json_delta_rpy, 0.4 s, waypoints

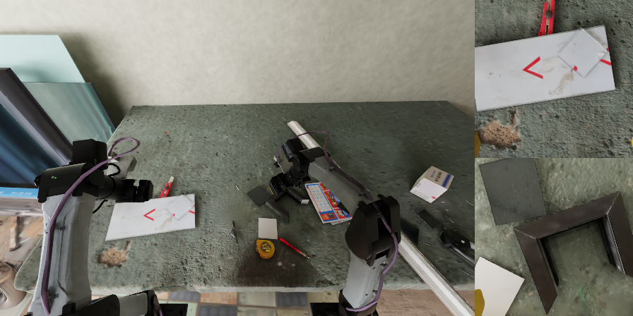R 411 -163 163, 29 11 -95, 42 -91 2, 94. L 274 362 320, 51 3 -86, 1 -100 -3, 94. Camera -85 30 822, 71 1 -71, 0 -100 -1

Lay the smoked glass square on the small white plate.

{"right": {"position": {"x": 52.5, "y": 86.0, "z": -118.2}, "rotation": {"roll": -0.2, "pitch": 2.6, "yaw": 12.0}}}
